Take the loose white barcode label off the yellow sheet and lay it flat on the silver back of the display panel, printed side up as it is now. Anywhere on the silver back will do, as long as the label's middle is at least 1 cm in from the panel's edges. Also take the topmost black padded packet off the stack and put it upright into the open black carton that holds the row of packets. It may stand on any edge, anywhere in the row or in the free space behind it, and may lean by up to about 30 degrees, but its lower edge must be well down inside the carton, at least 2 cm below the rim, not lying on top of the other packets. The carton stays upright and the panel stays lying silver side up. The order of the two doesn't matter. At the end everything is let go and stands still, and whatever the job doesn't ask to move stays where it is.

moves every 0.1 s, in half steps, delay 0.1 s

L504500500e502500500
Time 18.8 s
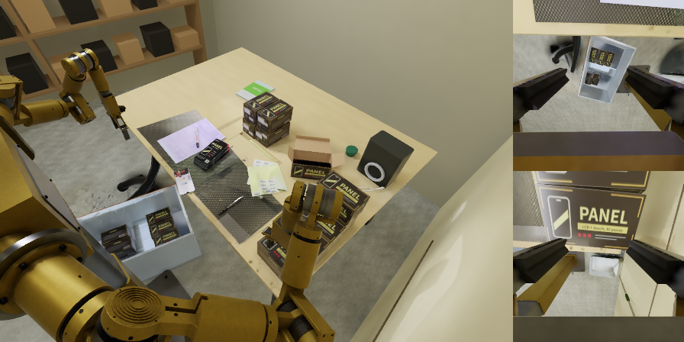C550 R523719337498600503569504428091e522667284 L342719488496600498568502427092e300671497

L516504494500498500500e510500500
L530508489502496500500e520498498
L546512485504496498500e530496497
L558516481506494498500e540494495
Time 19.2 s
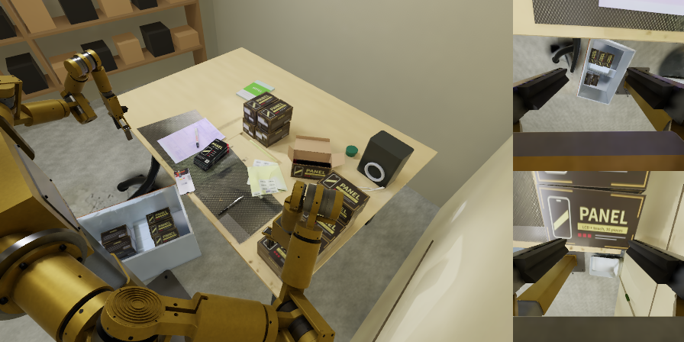C550 R523718337498600503569504428091e522667284 L346720488496600500571503429092e303670497

L567518478508494500500e550490495
L577518476510494498500e558486493
L585520474512492496500e562482490
L591522472514492496500e568478486
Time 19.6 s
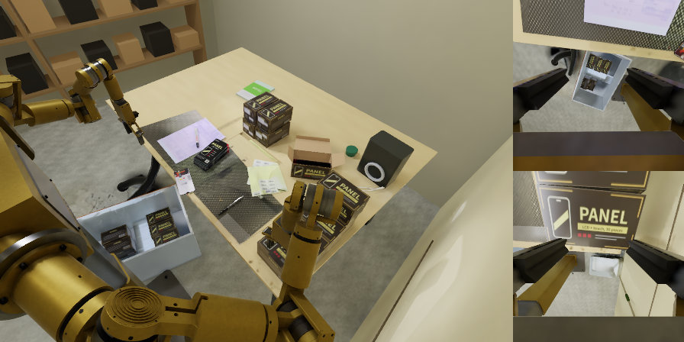C550 R523718337498600503569504428091e522667284 L361724484497600506575506435092e313668496

L597522472516492494500e576474482
L599522474520492492500e577472478
L601520476522492489500e579468474
L603518477524494487500e579464470
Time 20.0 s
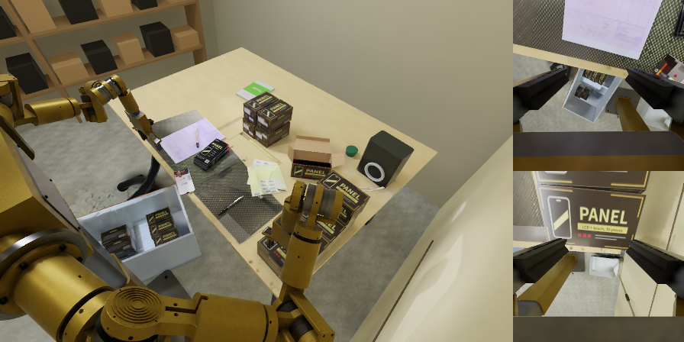C550 R523719337498600503569504428091e522667284 L381728479501598519582510443092e328662492

L604516479526496485500e577462466
L602512484526498483500e573462462
L600508488526500481500e567460460
L600504490526502479500e563458458
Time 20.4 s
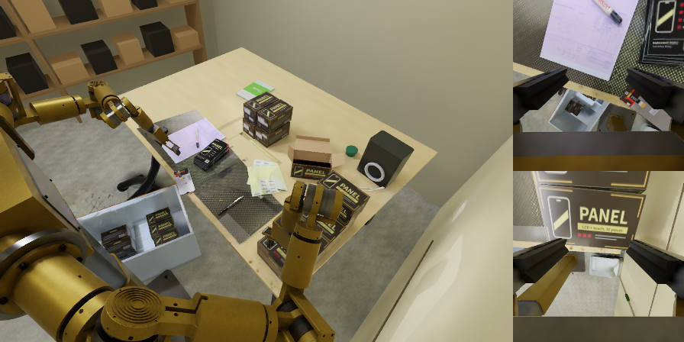C550 R523719337498600503569504428091e522667284 L402732476511592537586510450092e343654485

L596500494526504479500e559460457
L588496496524506479500e553462457
L586492498524508479500e547464457
L580488500522508481500e543466457
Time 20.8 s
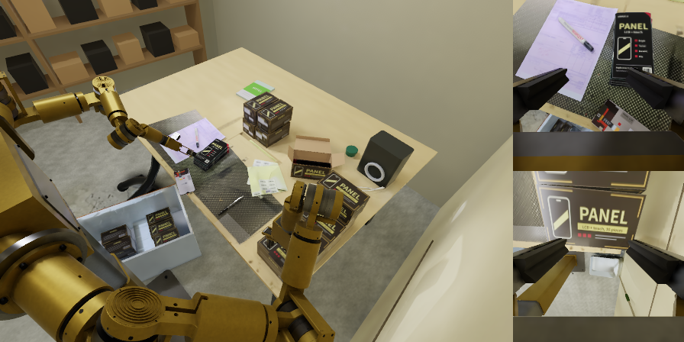C550 R523719337498600503569504428091e522667284 L422732477525581553587506451092e355646477

L570488498518508484500e535470461
L562488498516508484500e529474467
L552488499514508486500e523478471
L540490497512508490500e517482476
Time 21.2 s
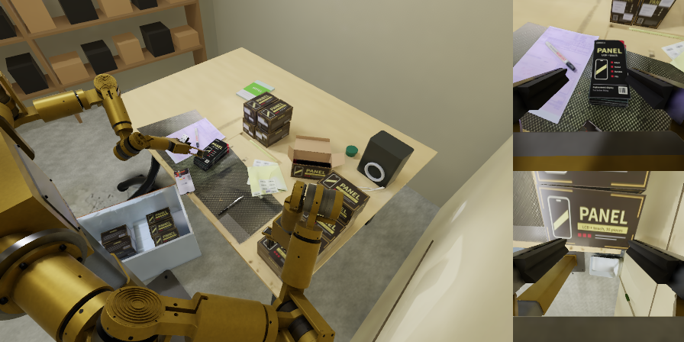C550 R523719337498600503569504428091e522667284 L436729478537569562585501448092e362640469

L530492497508506494500e512488482
L518496496504506498500e506494490
L506502494e502498498
L500504494
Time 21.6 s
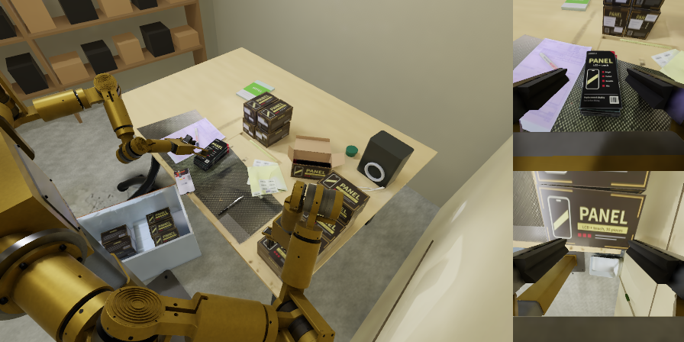C550 R523719337498600503569504428091e522667284 L441727479542564564584500445092e364638466

L500504494
L502504494
L500506494
L500504496
hold
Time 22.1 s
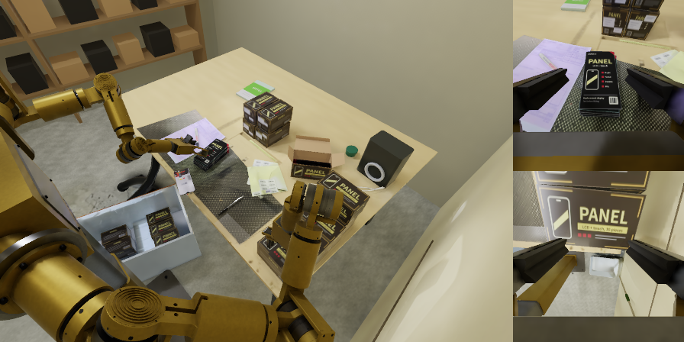C550 R523719337498600503569504428091e522667284 L441727478543564564583500445092e364638466

hold
L500512496498500496500
L502522496496500494500
L498528498496500496500
L498522500496500496500
L498520500496500496500
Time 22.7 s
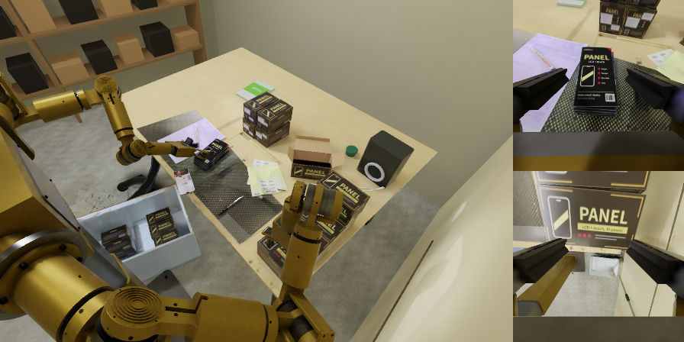C550 R523719337498600503569504428091e522667284 L443730477546564562583495444092e364641467

L498520500498500496500
L498518498498500496500
L498518498
L498516500498500498500
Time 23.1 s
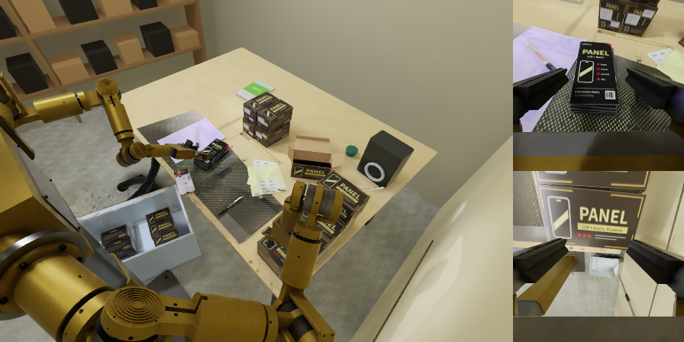C550 R523719337498600503569504428091e522667284 L443734476548563561582491444092e363643468

L498512500
L498512500
L500512500498500498500
L500510500
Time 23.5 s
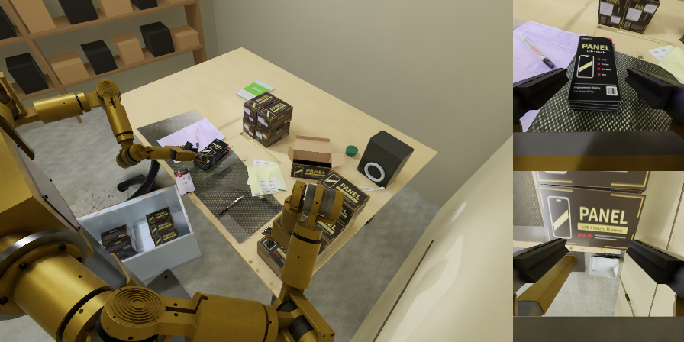C550 R523719337498600503569504428091e522667284 L442737476549564560582490444092e362645468

L498510502
L498508500
L498508500
L498506500
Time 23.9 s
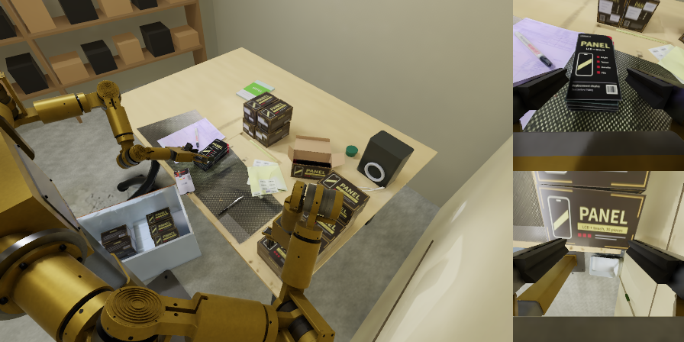C550 R523719337498600503569504428091e522667284 L443738476550563559582489443092e362646468

L500504498
L502504496
L504504496
L504506496
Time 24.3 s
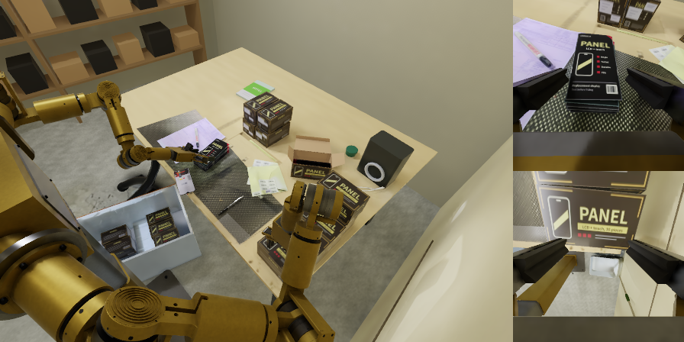C550 R523719337498600503569504428091e522667284 L443738476549563560582489444092e362647468

L502506498
L500504496
L500506496502500504500
L502506498504500508500
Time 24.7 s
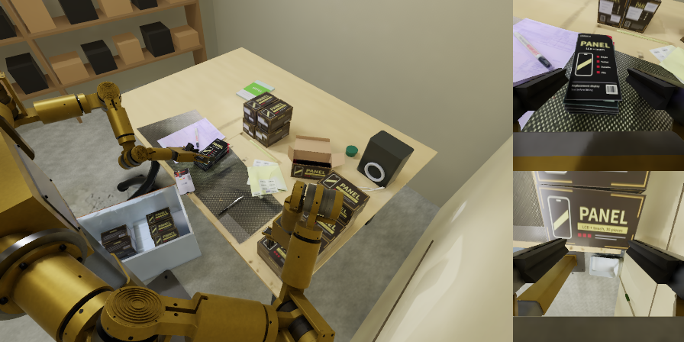C550 R523719337498600503569504428091e522667284 L444738476549563560582490444093e362647467

L502506496504500508500
L502504496504500506500
L504504496506500508500
L502504496504500506500
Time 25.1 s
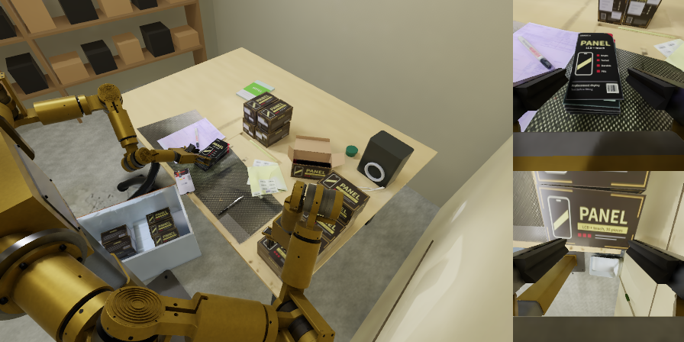C550 R523719337498600503569504428091e522667284 L444739477545563563583497444093e364646464

L502502494
hold
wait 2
L498500500502500504500
L498498502506500508500
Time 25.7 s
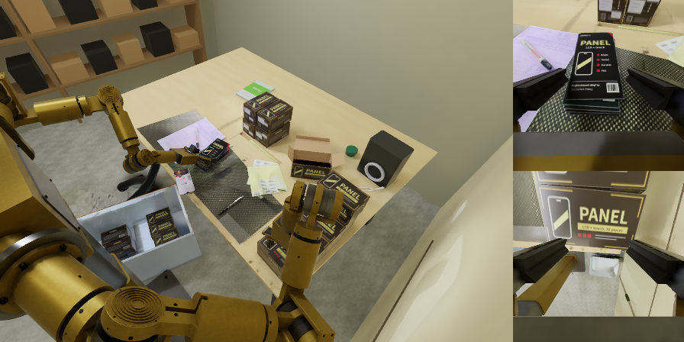C550 R523719337498600503569504428091e522667284 L444739476543563564583500444093e366646461

L498498500504498506500
L498498500
L496500502
L496502502
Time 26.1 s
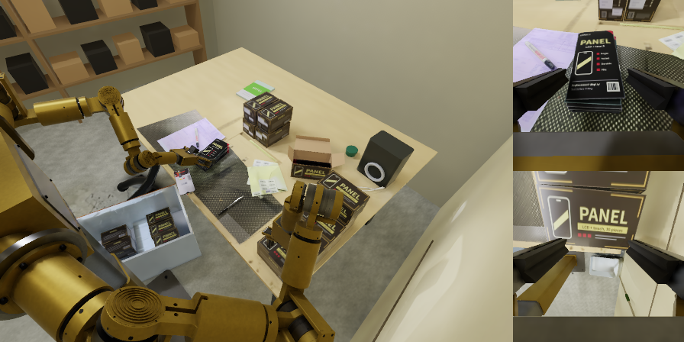C550 R523719337498600503569504428091e522667284 L443740476541563566583505444093e367646459

L496500502
hold
L498502502498500498500
L500504502496500494500
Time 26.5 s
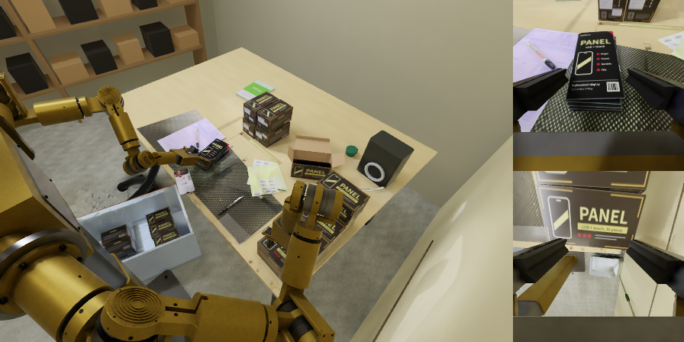C550 R523719337498600503569504428091e522667284 L443739476541563565583504444093e367646459

L498506502496500494500
L498506502496500496500
L498504500
L498504500
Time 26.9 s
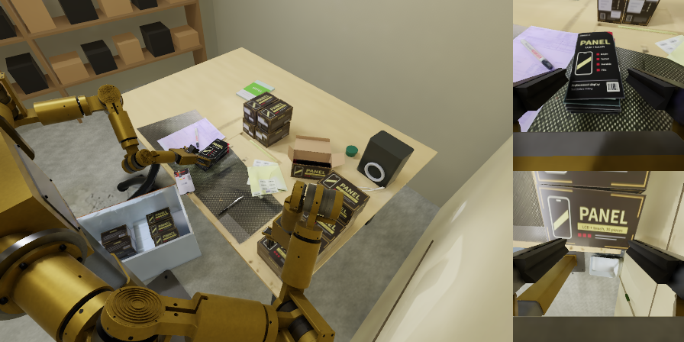C550 R523719337498600503569504428091e522667284 L444739476544563564582500443093e365646462

L498504500
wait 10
L498494500
L498486500
L498486500
L496488502498500496500
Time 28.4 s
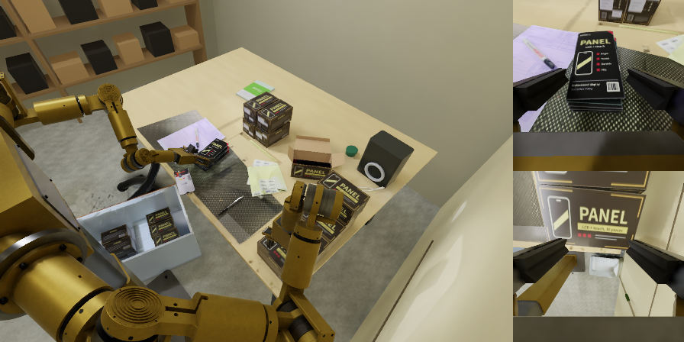C550 R523719337498600503569504428091e522667284 L442739476544564564582500443093e365646463

L496494504496500494500
L494500506496500496500
L496500506498500496500
L496500504498500494500
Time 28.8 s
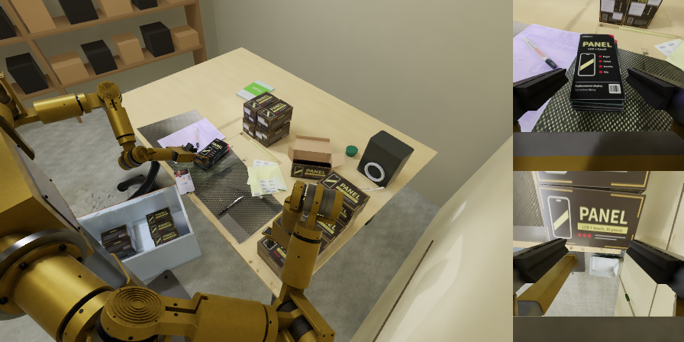C550 R523719337498600503569504428091e522667284 L442738477546564562582496443093e363645466

L496502504
L496504504498498498500
L498504500
L498506500498500498500
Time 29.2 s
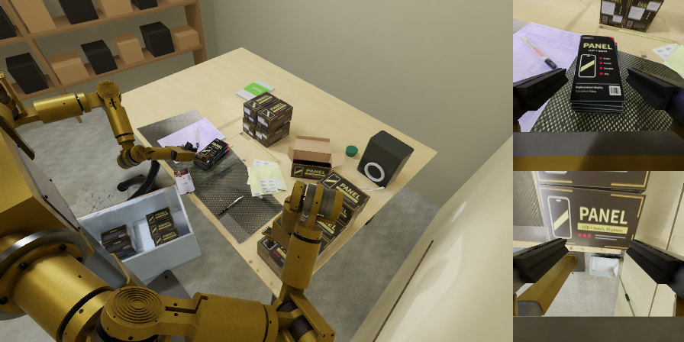C550 R523719337498600503569504428091e522667284 L442738477547563561582493444093e362646468

L500506500
L498506502498500498500
L500506500
L498508502498500498500
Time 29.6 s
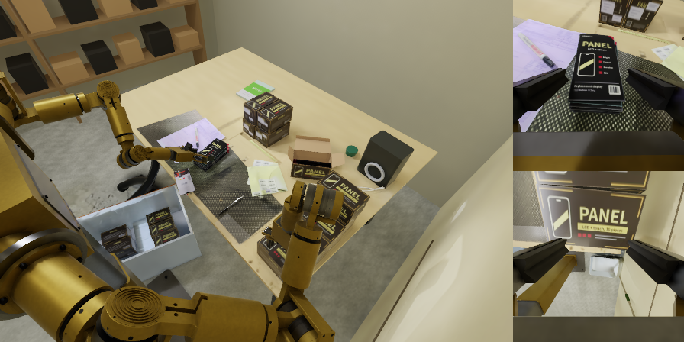C550 R523719337498600503569504428091e522667284 L442738477549563560582490444093e362646469

L498504500
hold
hold
hold
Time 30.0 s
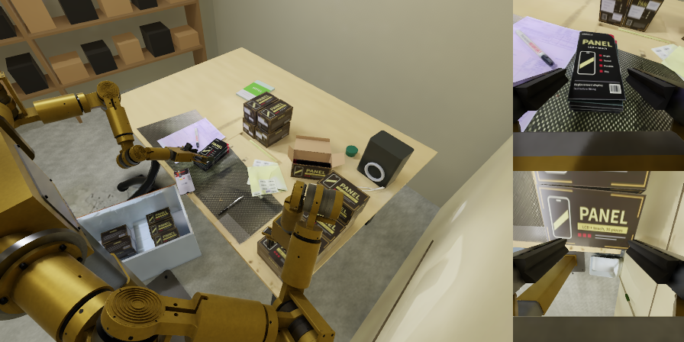C550 R523719337498600503569504428091e522667284 L442739477549563560582489444093e361647469

hold
L502502500
L504502498500498502500
L504500498
L506498498
L502502498504500504500
L500504498508500508500
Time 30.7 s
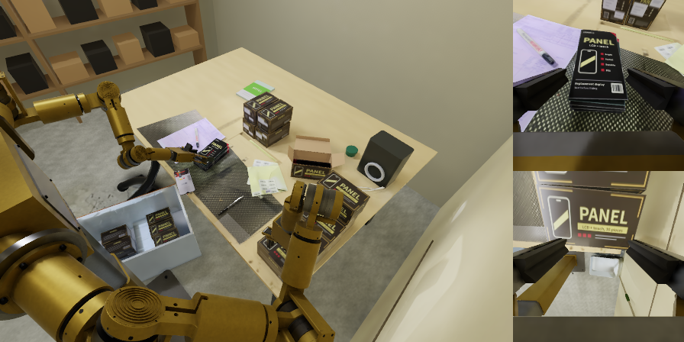C550 R523719337498600503569504428091e522667284 L441740477547564561583491445093e362647468

L504504496508500510500
L504504496506500512500
L502502496504502508500
hold
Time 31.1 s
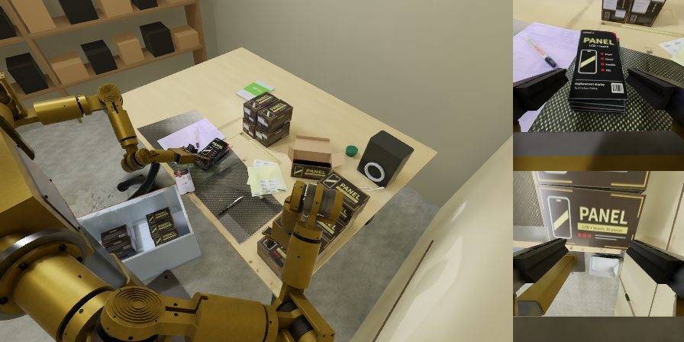C550 R523719337498600503569504428091e522667284 L442740477543563564584498445093e365646463

hold
hold
hold
L500498500496500496500
L500494500494500490500
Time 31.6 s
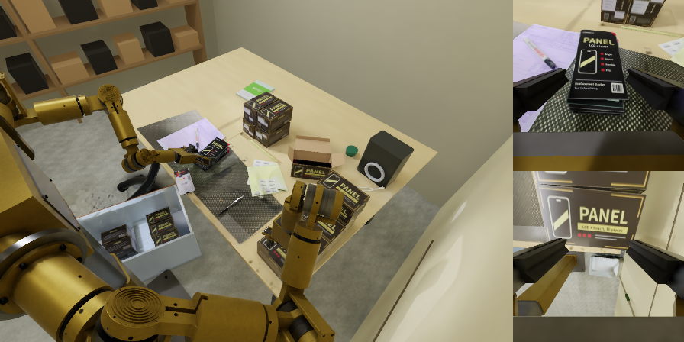C550 R523719337498600503569504428091e522667284 L443739477544563564583498445093e365646463

L500496502494500490500
L500500502494500492500
L502500500496500494500
L502502500
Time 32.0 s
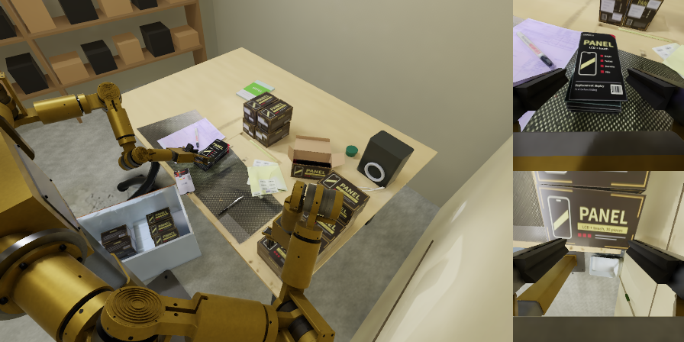C550 R523719337498600503569504428091e522667284 L443739477548563561583491444093e363647467

L504502498
L504500498
L504500496
L504500496502500502500
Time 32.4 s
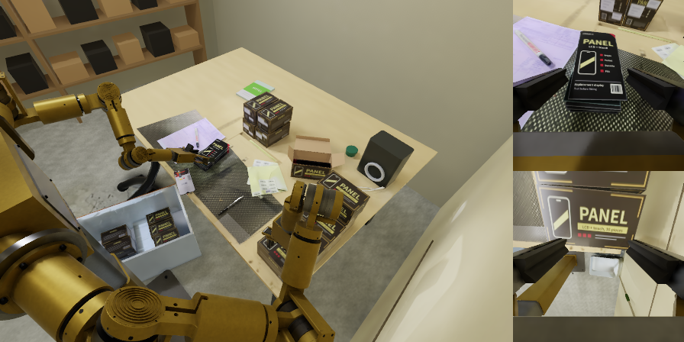C550 R523719337498600503569504428091e522667284 L443739476548563561583490445093e362647467

L504502496502500504500
L504502496
L504502498502500504500
L502502500504500506500
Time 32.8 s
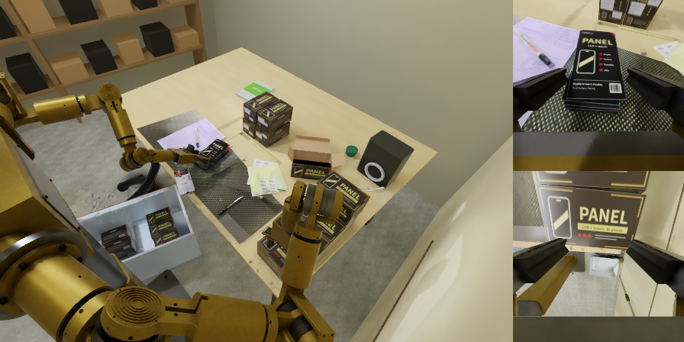C550 R523719337498600503569504428091e522667284 L443740476546564562583493445093e364647465

L502502498504500504500
L502502498504500504500
L502502498504500506500
L502502498504500506500
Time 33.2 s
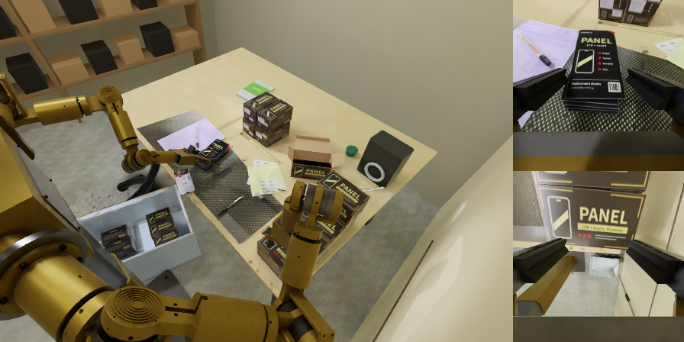C550 R523719337498600503569504428091e522667284 L444740476544564563583497445093e365647462

hold
hold
hold
hold
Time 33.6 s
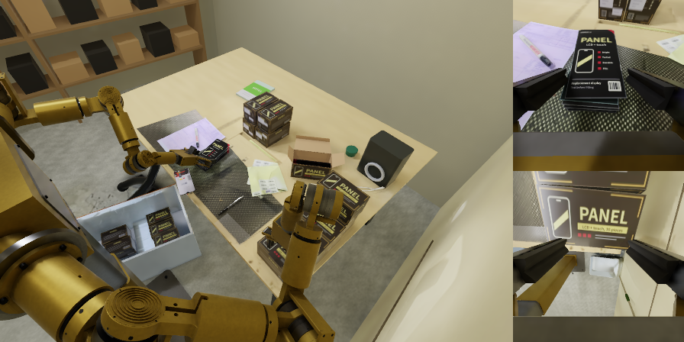C550 R523719337498600503569504428091e522667284 L444741475543564564583499445093e366647460

L500500500500500500484
L502500500500500500484
L502500498500500500489
L500500500500500500490
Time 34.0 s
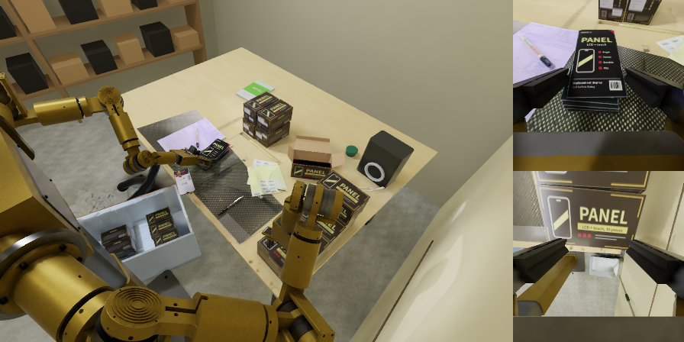C550 R523719337498600503569504428091e522667284 L444740475543564564584499445088e366647460

L500500500500500500490
L500498500
L500496500
L500494500
L500490500
L500486500
L500482500
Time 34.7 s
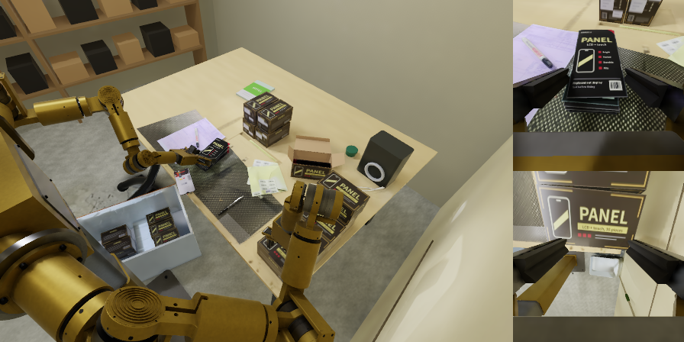C550 R523719337498600503569504428091e522667284 L444739476543563565584500445088e366646460

L502476502
L502470502
L502468500
L502468500
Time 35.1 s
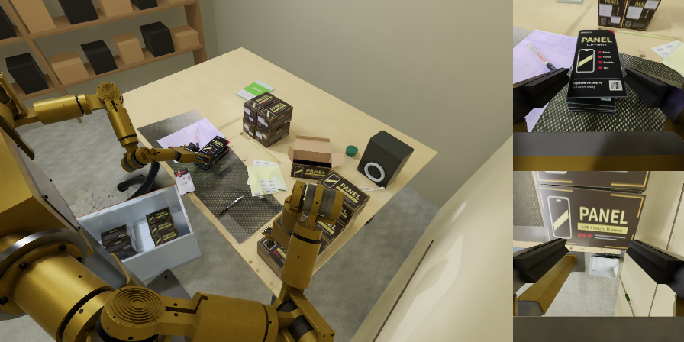C550 R523719337498600503569504428091e522667284 L444734475543563564583500445088e366643461

L502478502
L500490500
L500498500
hold
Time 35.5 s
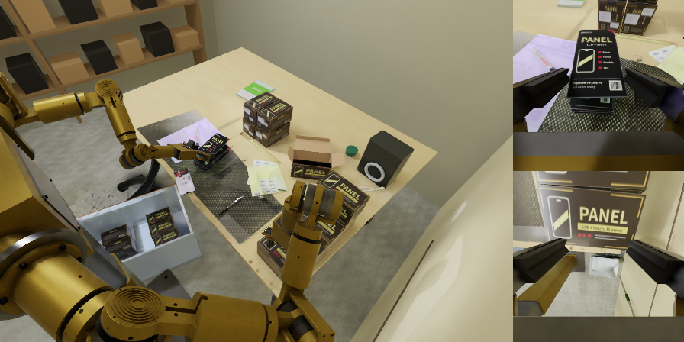C550 R523719337498600503569504428091e522667284 L444731475543563564583500445088e366640462

hold
L514486494506510502490e502492498
L551454475524536503490e510476488
L589420446548566507490e519456470
L604400413568584512490e525442455
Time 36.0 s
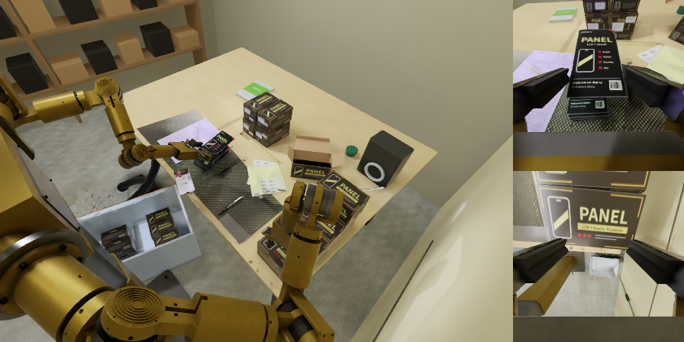C550 R523719337498600503569504428091e522667284 L451724472553556563572510431088e367637460

L597398388582594516490e525432447
L571418378586590518490e521432447
L541442389583580520490e515438450
L520468411568562516490e511450458
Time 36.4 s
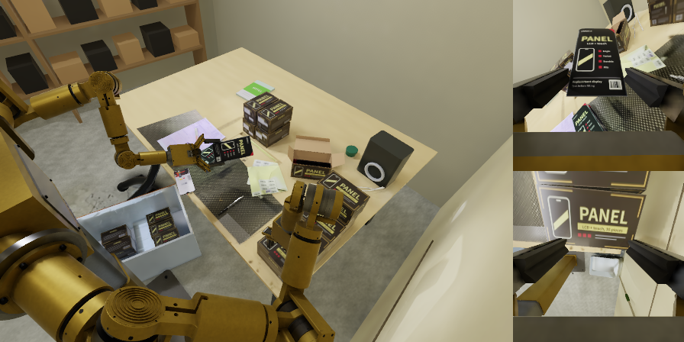C550 R523719337498600503569504428091e522667284 L469706448584533543514563424088e372625451

L507482452542536509490e505470472
L502494482516512504490e502488486
hold
hold
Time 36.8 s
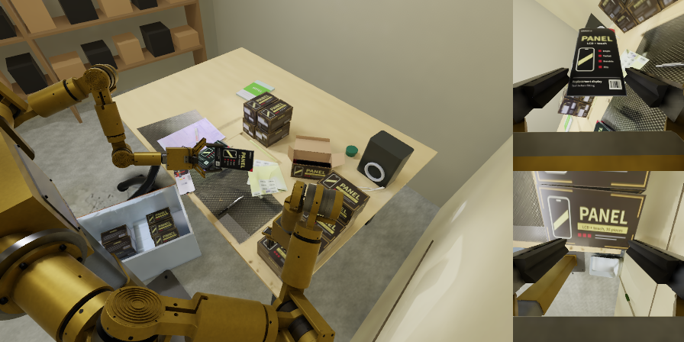C550 R523719337498600503569504428091e521667284 L471703439590529531493581442088e373619446

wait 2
R489502526506500504500e494506508
R456504593522502517500e479524531
R416500674543506535500e457546555
R384484731557512553500e436562574
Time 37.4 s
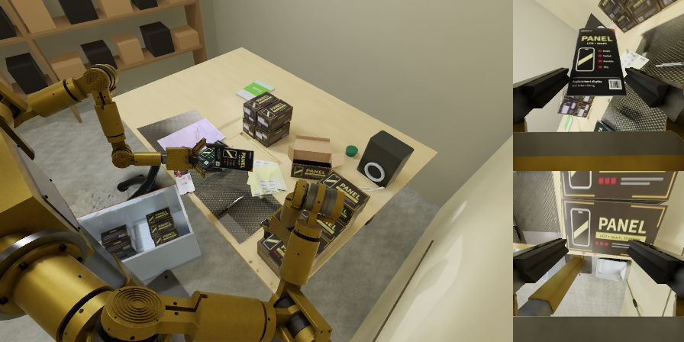C550 R517718351490598516568518429091e518670289 L471703439590529531493581442088e373619445

R370458755564520564500e414570582
R378434751562528573500e400568582
R405426718554532573500e396558575
R434432678544532569500e399548562
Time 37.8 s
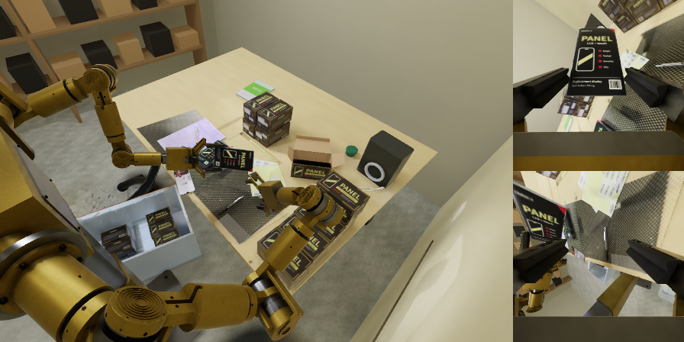C550 R495707403459568560534573441091e502683304 L471703439590529531493581442088e373619445

R461452627529528557500e415534546
R478476573515518536500e447518527
R487492526506506514500e478508511
R496498504
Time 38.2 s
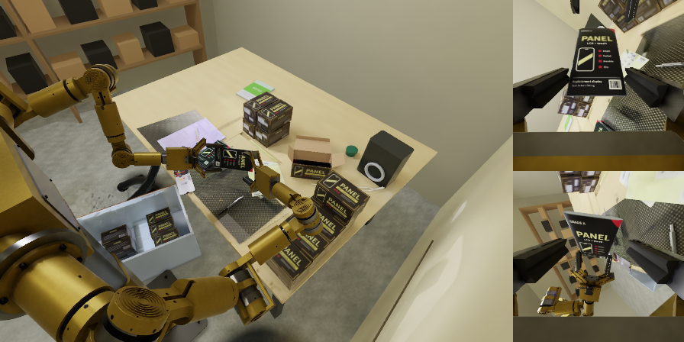C550 R488699426452539579497589454091e488689312 L471703439590529531493581442088e373619445

hold
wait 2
R500502506
R498504510
R498504512
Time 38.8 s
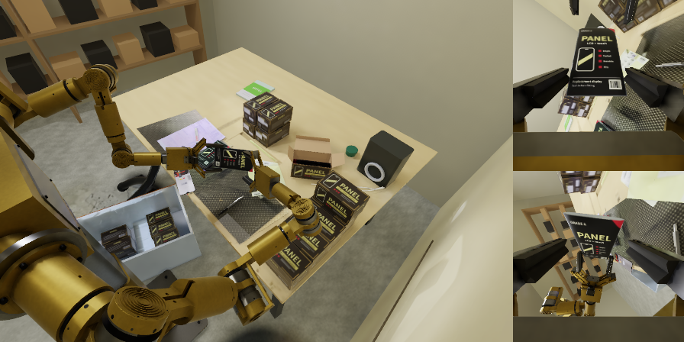C550 R489699426452538579496589454091e487689313 L471703439590529531493581442088e373619445

R498504512
R498502510
R498502508
R498500506
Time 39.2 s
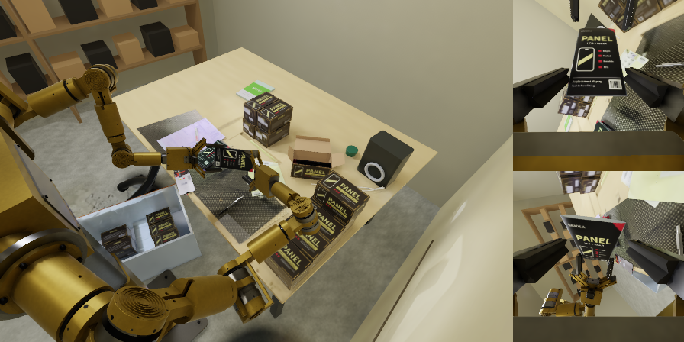C550 R488700429452538579495589454091e487689314 L471703439590529531493581442088e373619445

R500500504
R502500506
R502502506
R502500506
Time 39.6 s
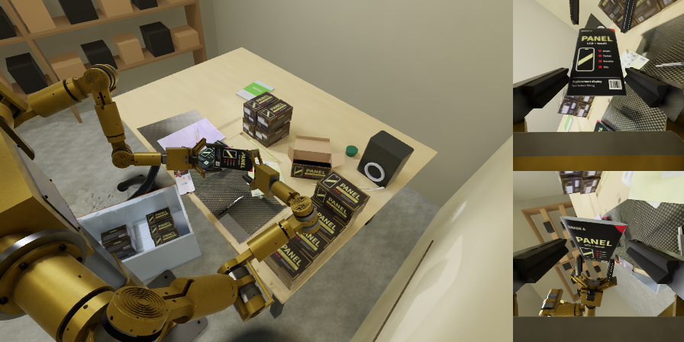C550 R488700430452538579495589454091e487688314 L471703439590529531493581442088e373619445

R500500506
R500500506
R502502504
R502500504
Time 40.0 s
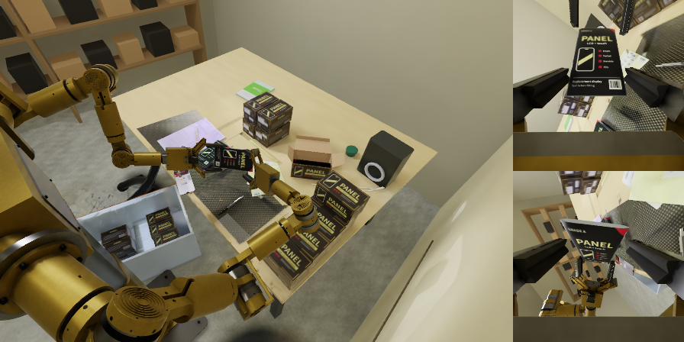C550 R489701431452538579495589454091e487688315 L471703439590529531493581442088e373619445

R500500504
R502500506
R502500506
R500500504
